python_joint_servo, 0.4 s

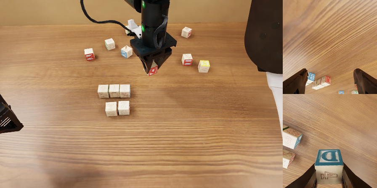R joints 30 130 114 -74 0 3, 383 -27 89, 0 0 -100, 45 -89 0, 29. L joints 21 74 49 -61 13 -115, 215 292 110, 16 -19 -97, 70 71 -2, 62. Camera 10 9 442, 62 -1 -79, -2 -100 -1
right.servo_j([0.530, 2.267, 1.985, -1.285, 0.007, 0.052])
right.gripper.move(0.029)
left.servo_j([0.366, 1.297, 0.858, -1.057, 0.223, -2.006])
left.gripper.move(0.062)

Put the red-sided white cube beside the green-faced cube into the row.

right.servo_j([0.583, 2.290, 1.984, -1.280, 0.013, -0.693])
right.gripper.move(0.018)
